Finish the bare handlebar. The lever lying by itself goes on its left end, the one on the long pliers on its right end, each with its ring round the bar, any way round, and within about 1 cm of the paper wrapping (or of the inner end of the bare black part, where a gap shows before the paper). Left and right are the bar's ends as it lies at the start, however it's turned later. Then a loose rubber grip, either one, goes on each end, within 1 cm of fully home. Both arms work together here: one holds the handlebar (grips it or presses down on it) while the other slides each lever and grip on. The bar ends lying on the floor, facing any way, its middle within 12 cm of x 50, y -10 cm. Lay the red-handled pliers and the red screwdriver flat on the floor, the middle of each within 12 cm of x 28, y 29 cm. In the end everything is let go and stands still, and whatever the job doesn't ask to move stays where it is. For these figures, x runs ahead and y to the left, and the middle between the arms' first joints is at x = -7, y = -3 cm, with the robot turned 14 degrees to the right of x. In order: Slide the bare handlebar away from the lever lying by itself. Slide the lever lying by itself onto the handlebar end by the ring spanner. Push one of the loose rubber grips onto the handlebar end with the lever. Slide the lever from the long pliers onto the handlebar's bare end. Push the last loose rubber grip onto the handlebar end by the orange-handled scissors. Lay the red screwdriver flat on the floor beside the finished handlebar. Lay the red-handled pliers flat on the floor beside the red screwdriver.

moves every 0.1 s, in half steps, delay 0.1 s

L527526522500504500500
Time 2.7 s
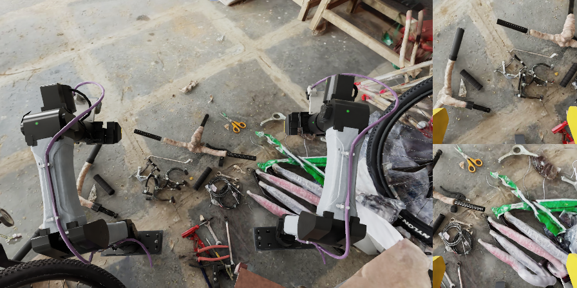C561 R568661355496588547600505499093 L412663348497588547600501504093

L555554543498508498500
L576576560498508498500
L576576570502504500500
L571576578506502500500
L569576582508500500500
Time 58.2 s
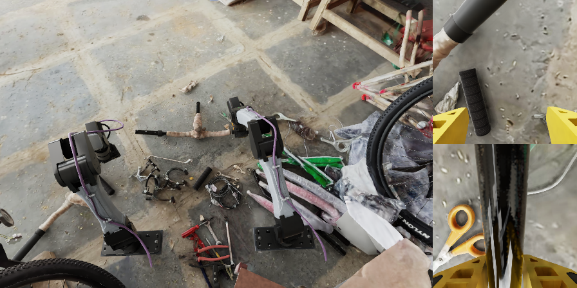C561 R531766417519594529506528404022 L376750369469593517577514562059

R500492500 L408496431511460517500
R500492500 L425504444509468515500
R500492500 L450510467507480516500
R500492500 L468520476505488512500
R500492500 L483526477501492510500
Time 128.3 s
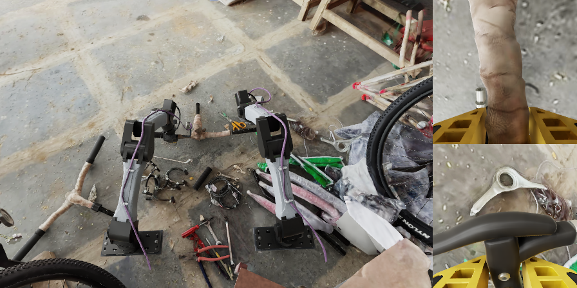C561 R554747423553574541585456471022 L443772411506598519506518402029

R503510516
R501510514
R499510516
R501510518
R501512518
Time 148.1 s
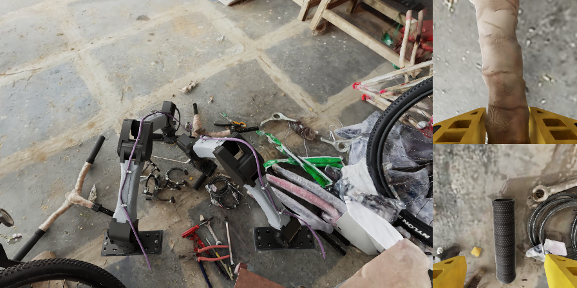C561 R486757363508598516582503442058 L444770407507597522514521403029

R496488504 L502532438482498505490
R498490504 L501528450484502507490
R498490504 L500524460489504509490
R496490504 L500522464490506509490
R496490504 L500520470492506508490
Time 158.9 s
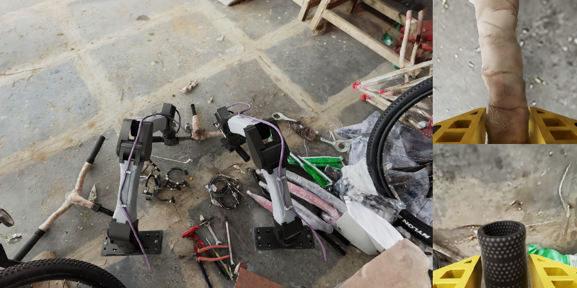C561 R521751387515598514585480549032 L444770405508597522519520404029

R554428567513436489490 L501514480496506508490
R554430567513436487490 L501514480496506508490
R556430569513436487490 L501514480496506508490
R556430571513438485490 L501514480496504508490
R556430573513438485490 L501514480496504508490
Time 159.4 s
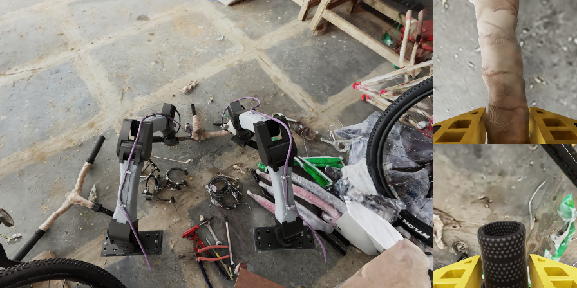C561 R533749394516597517559477577032 L444770405508597522519520404029

R555428577515438485490 L501514480496506508490
R553428581515438483490 L501514480496506508490
R553430585517438483490 L501514480496506508490
R555434583515440481490 L501514480496506508490
R557442581513440479490 L501514480494504508490
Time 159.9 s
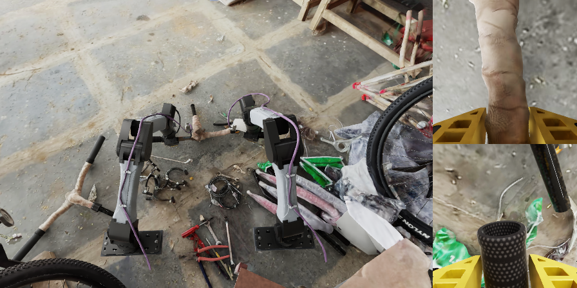C561 R543747401518596521531475592032 L444770405508597522519520404029

R559450577511442477490 L501514480494504508490
R559458575509442475490 L501514480496506508490
R558474569506444474490 L501514480496506508490
R556486567502446474490 L501514480496506508490
R546498561503454478490 L501514480496504508490
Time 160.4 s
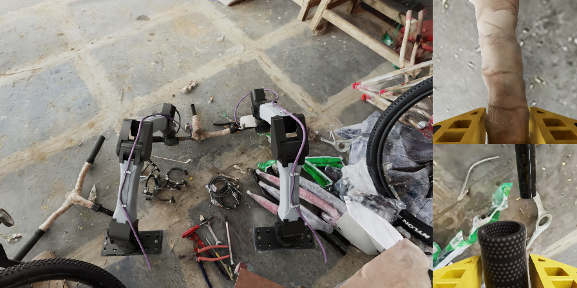C561 R554743411522593529494472596032 L444770405508597522519520404029

R534504560505462482490 L501514480496504508490
R519506551507474488490 L501514480494506508490
R511508547510482491490 L501514480496506508490
R509500544510488495490 L501514480496506508490
R507490544512492497490 L501514480496506508490
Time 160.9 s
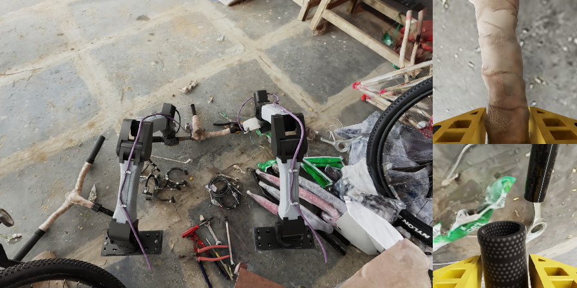C561 R558750415524593529475477594032 L444770405508597522519520404029

R506480540512494497490 L501514480496504508490
R506474538512496499490 L501514480496504508490
R508472536512496499490 L501514480496506508490
R506474534510496499490 L501514480496506508490
R508476532510496499490 L501514480496506508490
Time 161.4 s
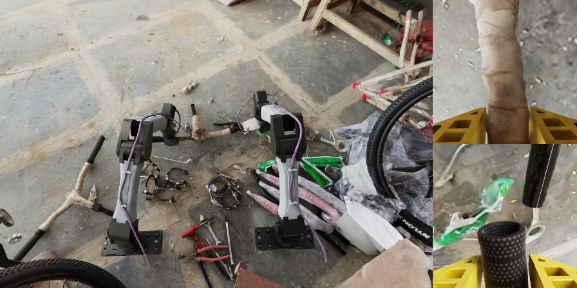C561 R558751416524592530474476594032 L444770405508597522519520404029

R508476530510496499490 L501514480496504508490
R508476528508496500490 L501514480496504508490
R508476528508496500490 L501514480496506508490
R508476528508496500490 L501514480496506508490
R508476528508496500490 L501514480496506508490
R508478528508496500490 L501514480496506508490
R507480522508496500490 L501514480496504508490
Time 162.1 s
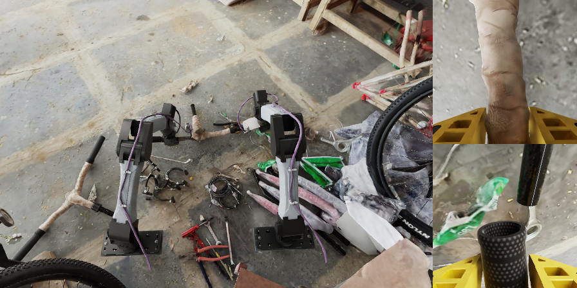C561 R557750418524592532473475593032 L444770405508597522519520404029

R509490513 L501514480496504508490
R506494508 L501514480496506508490
R506494508 L501514480496506508490
R506494506 L501514480496506508490
R506494506 L501514480496506508490
R506494506 L501514480496504508490
R506494506 L501514480496504508490
R506494506 L501514480496506508490
R506494506 L501514480496506508490
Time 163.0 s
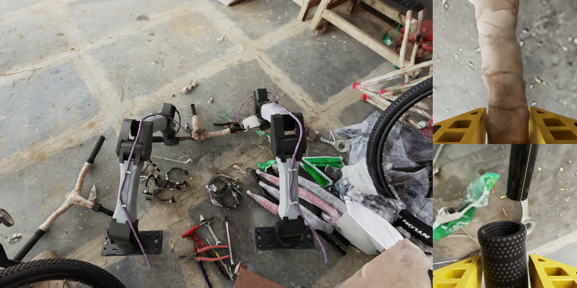C561 R558749419524591534472473592032 L444770405508597522519520404029

R504494504 L501514480496506508490
R500496502 L501514480496504508490
R498496502 L501514480496504508490
R498496502 L501514480496506508490
R498496500 L501514480496506508490
R498496500 L501514480496506508490
R507500510502508506490 L501514480496506508490
R515504517505516512490 L501514480496504508490
R515512523505516514490 L501514480496504508490
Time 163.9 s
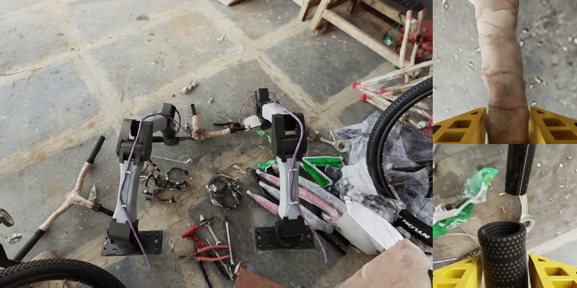C561 R559749420524591535473472592032 L444770405508597522519520404029

R509520523503514512490 L501514480496506508490
R499528518501510510490 L501514480496506508490
R489528515499506510490 L501514480496506508490
R487524511498504508490 L499514480496504508490
R486514507498504508490 L501514480496504508490
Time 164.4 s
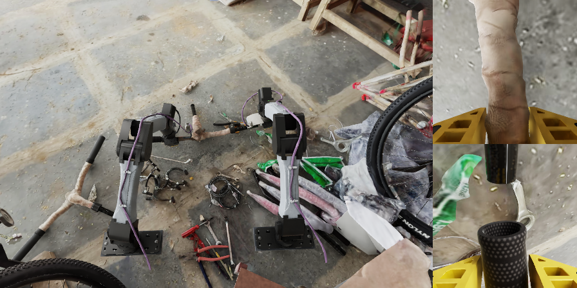C561 R563752425525590535478470593032 L444770405508597522519520404029

R488512505498502508490 L501514480496506508490
R488514505498502508490 L501514480496506508490
R488518507498502508490 L501514480496506508490
R488520507498502506490 L501514480496506508490
R490516505498502506490 L501514480494504508490
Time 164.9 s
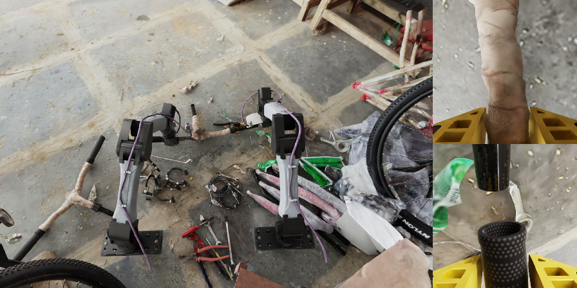C561 R562754427524590536479469593032 L444770405508597522519520404029

R490510501498504506490 L501514480496504508490
R490504501498504506490 L501514480496506508490
R490504501498502506490 L501514480496506508490
R490504499498502506490 L501514480496506508490
R490508497498502506490 L501514480496504508490
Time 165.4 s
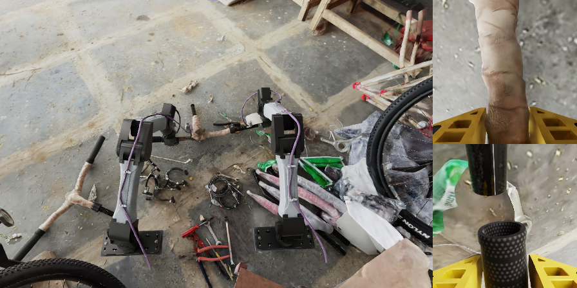C561 R562755427524590536479469593032 L444770405508597522519520404029

R490508497498502506490 L501514480496504508490
R490508497498502506490 L501514480496506508490
R490508497498502506490 L501514480496506508490
R492508494496502506490 L501514480496506508490
R492508496496502506490 L501514480496506508490
R492506496498502504490 L501514480496504508490
R494504496 L501514480496504508490
R494502496 L501514480496506508490
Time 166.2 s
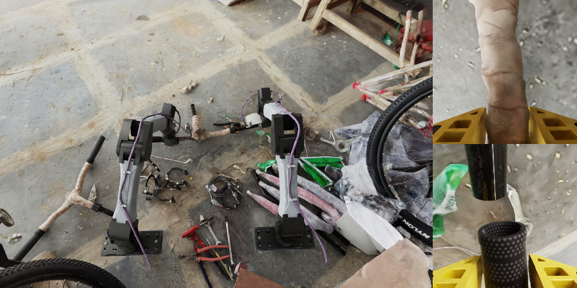C561 R562756427523590536479469593032 L444770405508597522519520404029

R494502496 L501514480496506508490
R494502496 L501514480496506508490
R494502496 L501514480496506508490
R496502496 L501514480496504508490
R496502496 L501514480496504508490
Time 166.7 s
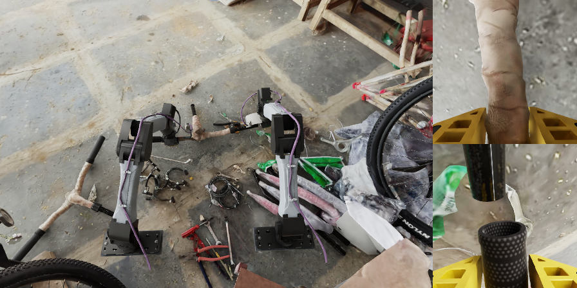C561 R562756427523591536481468593032 L444770405508597522519520404029

R498502496 L501514480496506508490
R498502496 L501514480496506508490
L501514480496506508490
L501514480496504508490
L501514480496504508490
L501514480496506508490
R479504491494496504490 L501514480496506508490
R463506488492492506490 L501514480496506508490
R463504488492492504490 L501514480496506508490
R460502494496492504490 L501514480494504508490
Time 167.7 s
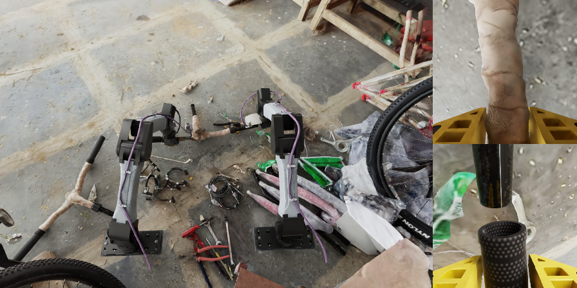C561 R560756426521592534480470593032 L444770405508597522519520404029

R462502498498494504490 L501514480496504508490
R476500501 L501514480496506508490
R482500501 L501514480496506508490
R488506503500500500490 L501514480496506508490
R492514502 L501514480494506508490
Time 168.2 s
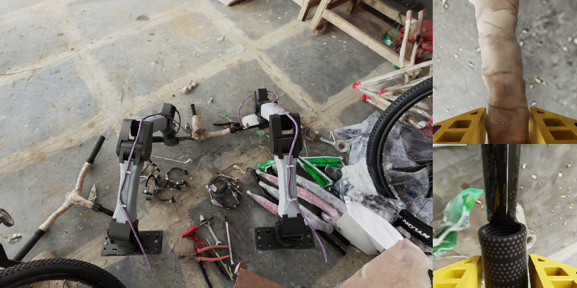C561 R557757425520593533479472594032 L444770405508597522519520404029

R494516500 L501514480496504508490
R496522500500500498490 L501514480496504508490
R498526498 L501514480496506508490
R498530496498500498490 L501514480496506508490
R500532494 L501514480496506508490
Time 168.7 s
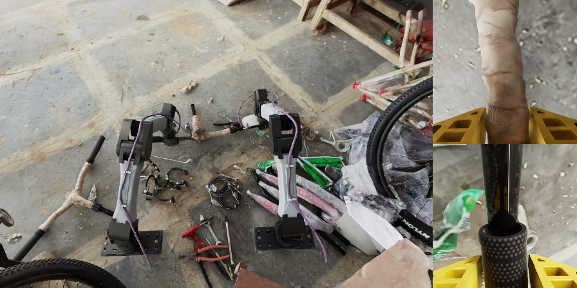C561 R558758425520592532480472594032 L444770405508597522519520404029

R500530494 L501514480496504508490
R498524494 L501514480494504508490
R498522494 L501514480496506508490
R496520494 L501514480494506508490
R496520492 L501514480494506508490
R498520492 L501514480496504508490
R496520492 L501514480496504508490
R498520492 L501514480494506508490
R498520492 L501514480494506508490
R496520492 L501514480496506508490
R496520492 L501514480496504508490
R498520494 L501514480494504508490
R498520492 L501514480494506508490
R498520494 L501514480496506508490
R496520492 L501514480494504508490
R498520492 L501514480494504508490
R498520492 L501514480496506508490
R496520492 L501514480496506508490
R498520492 L501514480494506508490
R498520492 L501514480494504508490
R498520494 L501514480494504508490
R496520492 L501514480496506508490
R496520492 L501514480496506508490
R496520492 L501514480494506508490
R498520494 L501514480494504508490
R496520492 L501514480494504508490
R498520492 L501514480496506508490
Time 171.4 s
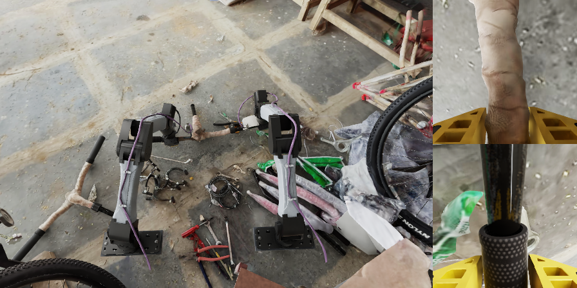C561 R558759425521592533480471594031 L444770405508597522519520404029

R496518492 L501514480496506508490
R496516492 L501514480494506508490
R498514498498498500490 L501514480494504508490
R500512504500500498490 L501514480494504508490
R500512504 L501514480496506508490
R501508510504500498490 L501514480496506508490
R503502514508500498490 L501514480494504508490
R503500516508500498490 L501514480494504508490
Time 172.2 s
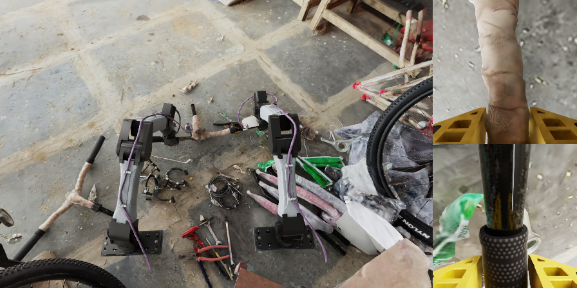C561 R558761426521592533481471594031 L444770405508597522519520404029

R503500514508500498490 L501514480494504508490
R503500514506500498490 L501514480494504508490
R503500514506500498490 L501514480494504508490
R503500514506500498490 L501514480494504508490
R503500514506500498490 L501514480494504508490
R503500514506500498490 L501514480494504508490
R503500512506500498490 L501514480494506508490
R503500512506500498490 L501514480496506508490
R503500510 L499514480496506508490
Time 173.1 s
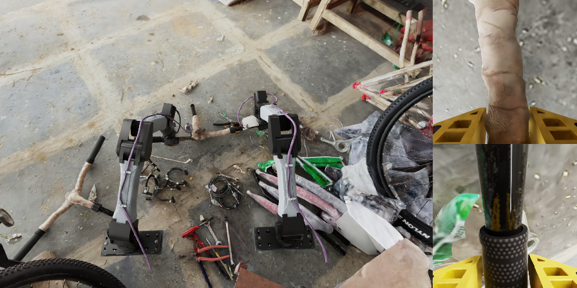C561 R558761426521592534481470593031 L445770405508597522519520404029

R502500508 L499514482496506508490
R502502508 L501514482496506508490
R502500508 L499514482496506508490
R502502508 L499514482496506508490
R502500508 L499514482496506508490
R502502506 L499514482496506508490
R502502506 L499514482496506508490
R502502506 L499514482496506508490
R502502506 L499514482496506508490
R502502506 L499514482496506508490
R502502506 L499514482496506508490
R502502506 L499514482496506508490
R502502506 L499514482496506508490
R490508497498496504490 L501514482496506508490
R479516489493492512490 L499514482496506508490
R467522480489488517490 L499514482496506508490
R456528471483484523490 L499514482496506508490
R454528475484484533490 L499514482496506508490
R453528477486484541490 L499514482496506508490
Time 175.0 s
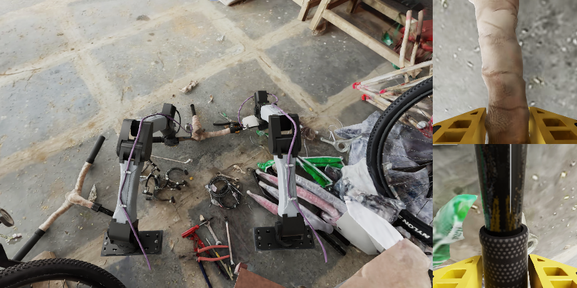C561 R558761427520592534481470593031 L445770405508597522520520404029

R451526477487484547490 L499514482496506508490
R446526475487484549490 L499514482496506508490
R446522475489484549490 L499514482496506508490
R447518477489484549490 L499514482496506508490
R453514477491486547490 L499514482496506508490
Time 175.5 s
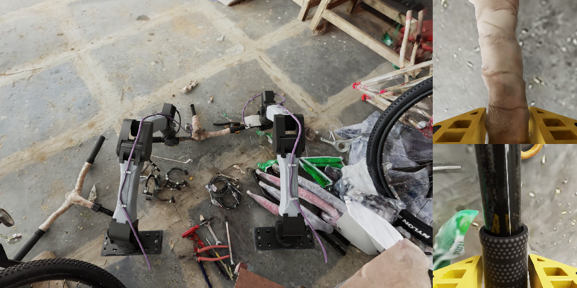C561 R557762427501594533484467593031 L445770405508597522520520404029

R463510478491488545490 L499514482496506508490
R469508478490492531490 L499514482496506508490
R470508476489494521490 L499514482496506508490
R466506474489496513490 L499514482496506508490
R460504472487496513490 L499514482496506508490
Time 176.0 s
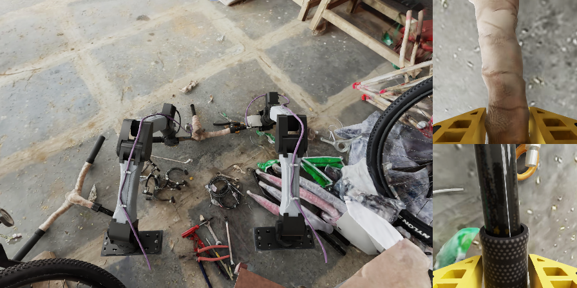C561 R554764426485593533487465593031 L445770405508597522520520404029

R460504472487496513490 L499514482496506508490
R454504473487496513490 L499514482496506508490
R448504471487496513490 L499514482496506508490
R446506471487496513490 L499514482496506508490
R442506471487494513490 L499514482496506508490
R436506470487494513490 L499514482496506508490
R430506470487494511490 L499514482496506508490
R432506470487492513490 L499514482496506508490
R432506470487492513490 L499514482496506508490
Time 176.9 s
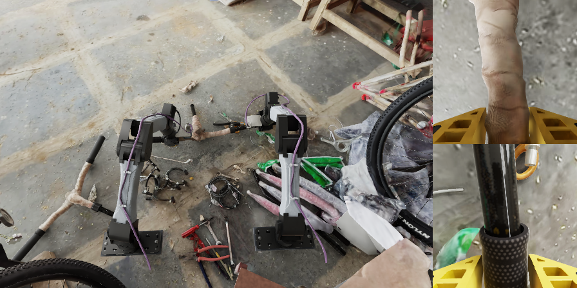C561 R554764426485593533488465593031 L445770405508597522520520404029

R432506470487492513490 L499514482496506508490
R432506470487490513490 L499514482496506508490
R432506470487490513490 L499514482496506508490
R432506470487490513490 L499514482496506508490
R432506470487490513490 L499514482496506508490
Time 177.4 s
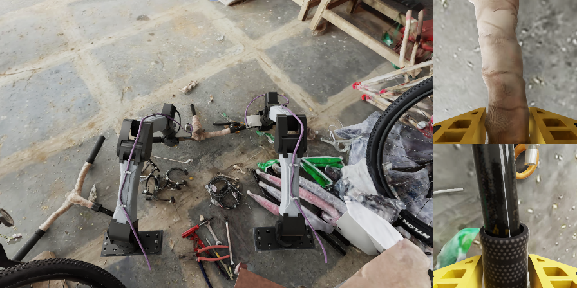C561 R554764426486594533489466593031 L445770405507597522520520404029

R432506470487490515490 L499514482496506508490
R447490481491484511490 L507512484498508506490
R462476494494476506490 L515510487498510502490
R445478487493474510490 L523508491500510500490
R427482482491472515490 L532508492502512498490
R419484479493478516490 L532508492502512498490
R417484479493480516490 L530508492502512498490
R408486475493482518490 L530506492502512498490
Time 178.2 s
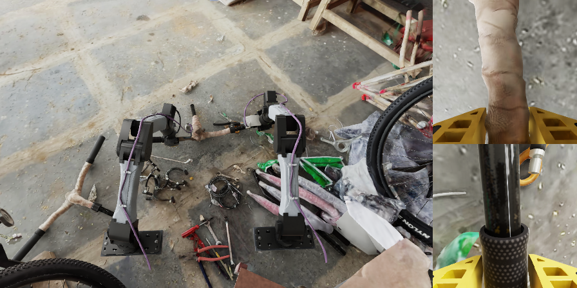C561 R553764426485594530484468593031 L445770405507597522520520404029

R398488474493482518490 L530508492502512498490
R382492469493482518490 L530508492502512498490
R368496466493480518490 L530506492502512498490
R351502463493480520490 L530508492502512498490
R359500462493480522490 L530508492502512498490
R361502460491482525490 L530508492502512498490
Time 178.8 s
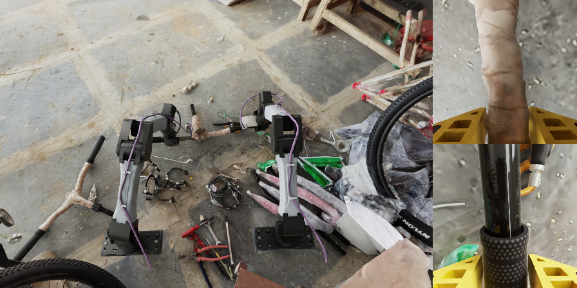C561 R548764426488594531482467593031 L445770405508597522520520404029

R361504458490484527490 L530508492502514498490
R355508455490484527490 L530508492502514498490
R345510451490482527490 L530508492502514498490
R359510452490484529490 L530508492500514498490
R367510452488484529490 L530508492500514498490
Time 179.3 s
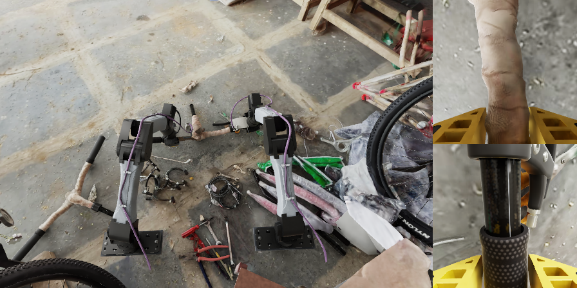C561 R536766425488594532479466592031 L445770405507597522521520404029

R397506460489488525490 L530508492500514498490
R422502465489490521490 L530506492500514498490
R424504465489490521490 L530508492500514498490
R434504468491492517490 L523508491500514500490
R442506471491494515490 L519510489498512502490
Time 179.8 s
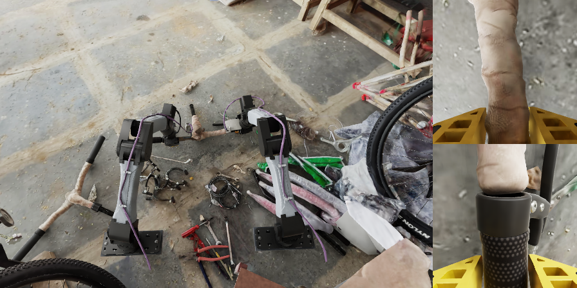C561 R529767424485594532479466592031 L445770405507597522521520404029

R448506471493496512490 L515510487498512502490
R452506475493496510490 L511512487498512504490
R459508476493498510490 L507512486496510506490
R463508478494500508490 L503514484496510506490
R469510480494500506490 L499514482496510508490
R469510480494500506490 L499514482496510508490
R469508480494500506490 L499514482496510508490
R469510480494500506490 L499514482494510508490
R469508480494500506490 L499514482494510508490
R469510480494500506490 L499514482496510508490
R469510480494500506490 L499514482496510508490
R469508480494500506490 L499514482496510508490
R469508480494500506490 L499514482496510508490
R469508480494500506490 L499514482496510508490
R475506485496500504528 L499510486496508506530
R483504491498500502528 L500508492498504504530
R492502496498500502523 L500504494498502502525
R506496498498500500500 L498500494498500500500
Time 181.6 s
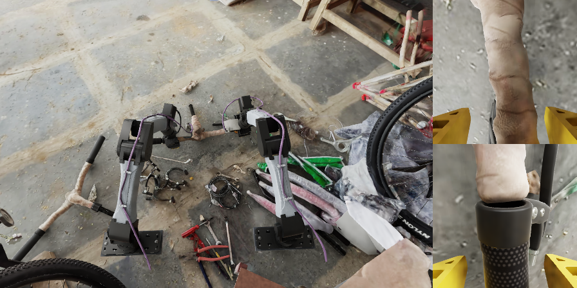C561 R527767424485593533479464591057 L445770406508597523521521405057

R514462493 L493462486
R511432487 L491424485
R515404475 L498396460494498500500
R518374463 L504370442494494500500
R521350449 L517366409490490499500
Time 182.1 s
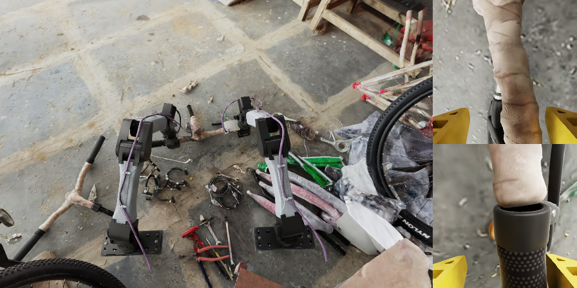C561 R527767424484593533479464591058 L446769404509597523521520404057

R524342436 L529382384486490499500
R527346420 L533410358480488499496
R529354408 L531428348476486501500
R528364404 L523438344476482501495
R528370404 L519440347480480503500
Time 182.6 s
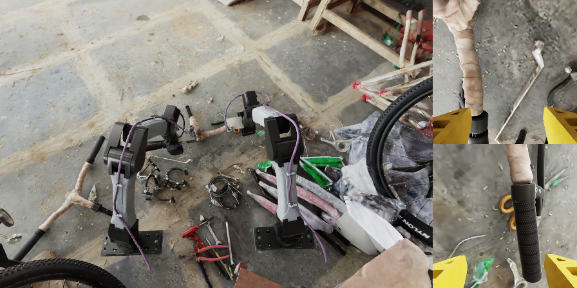C561 R530744411484593533479464591058 L454750383512598517527514405054

R525386414 L515446345482480505500
R525402420 L515454345482480507500
R522424435 L511464343483480509495
R521442443494500498500 L506472341483480509495
R517456453494500498500 L500480342485480511500
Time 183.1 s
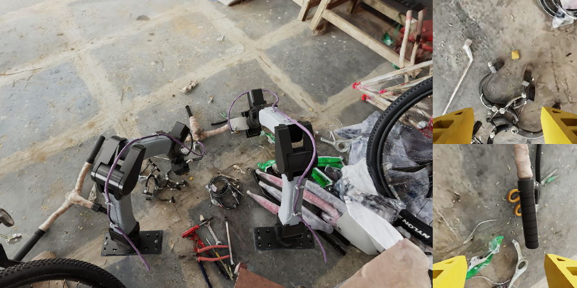C561 R532729401484593534479463590058 L461744358512599510534506406050

R514464461 L497486344487478513500
R514464465 L495494348489478515500
R514464469 L493500352493476516500
R512462469 L489506358495476516500
R512462471 L488510366499474516500
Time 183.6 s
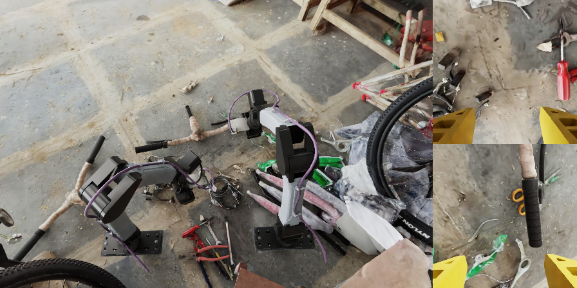C561 R533729399485593533479464591058 L467745323508600499540496409048

R512462471 L489516376503474516500
R512462471 L491522384507474516500
R512462471 L489530413509474513500
R512462471 L488534439511476509500
R512462471 L487536477510478507500
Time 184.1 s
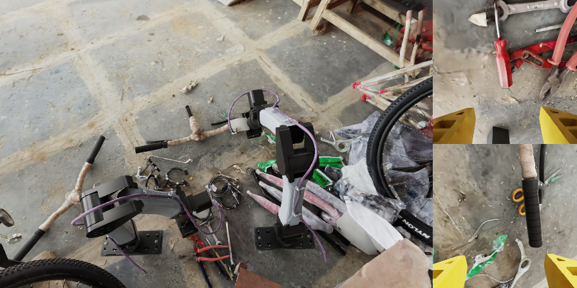C561 R533729399485593533479464591058 L470750295502600494546494411048

R512462471 L482540497511482509500
R512462471 L482532507510488507500
R511462477 L481522509512494507500
R509470485 L479510509512498507500
R506484492 L477504511510500507500
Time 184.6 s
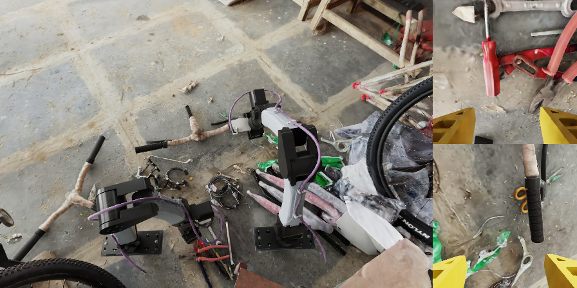C561 R534725396485593532480465591058 L472757291503600495553494416048

R504496494 L473502512511500509500
R502498496 L469500510509500511500
R502498496 L465500510509500513500
R502498496 L465500510509500513500
R502498496 L465500510509500513500
R502496496 L465500510509500513500
R502496498 L465500510509500513500
R502496498 L465500510509500513500
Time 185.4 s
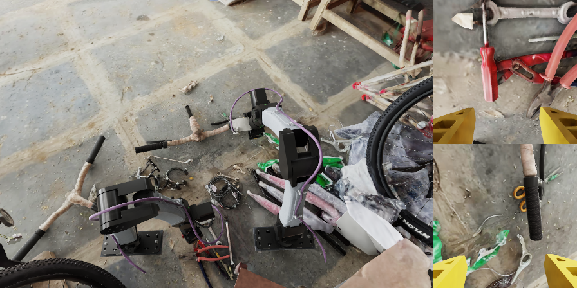C561 R534724396485593533480465591058 L473757292504600495553494416048

R502496498 L466500508509500513500
R502496498 L472498506507500512500
R502496498 L480498503504500508500
R502496498 L484496501502500506500
R500496498 L486496499
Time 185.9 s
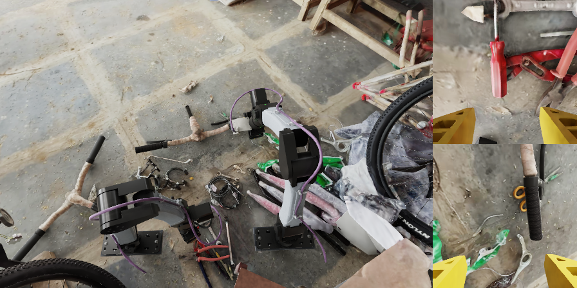C561 R534724396485593533480465591058 L470758293501600499554498416048

R500496498 L488496499
R500494498 L488496499
R500494500 L488496499
R500494500 L488496499
R500494500 L488496499
R498494500 L488496499
R498494500 L490496501
R498494500 L494496500
R498494500 L500496500
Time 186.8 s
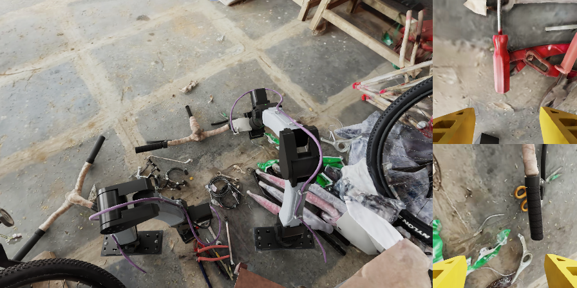C561 R534724396485594532479465591058 L468758293498600499554500416048

R498494500 L502496500
R498496500 L502494502
L502496502
L502496502
L504496502
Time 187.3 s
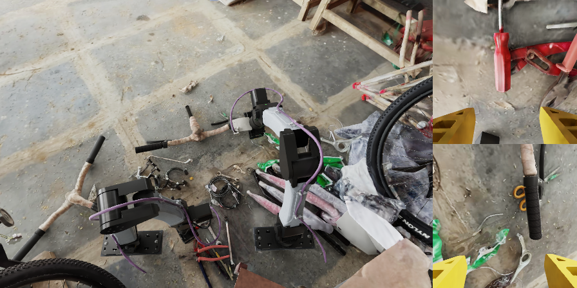C561 R534724396485593533479465591058 L468758293498600499554500416048

L504496502
L500520502
L496544504
L496562506
L503568510
L519560513503500488500
L529554518505500486500
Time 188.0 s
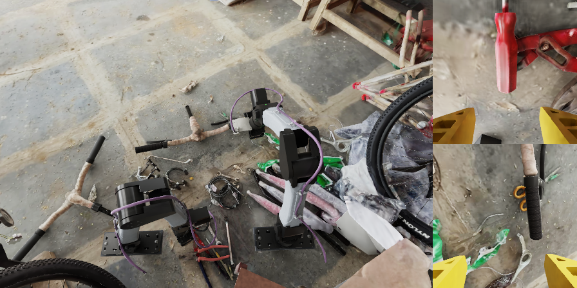C561 R534724396485593533479465591058 L463767291492600497554502416048

L531546518505500486500
L529542516503500488500
L531534516503500488500
L531530516503502488500
L533522516503502488500
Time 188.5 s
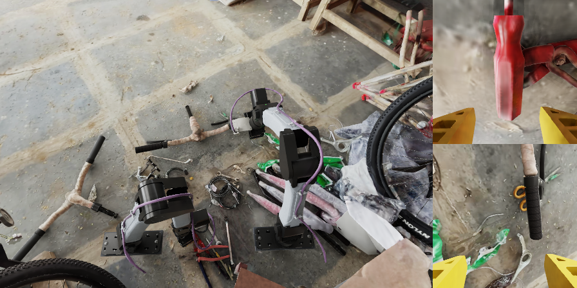C561 R534724396485593533479465591058 L463775291493600497555502416048

L531518516503502488500
L529512514503502490500
L525510513503502490500
L523508513504502492500
L521508511502502492500
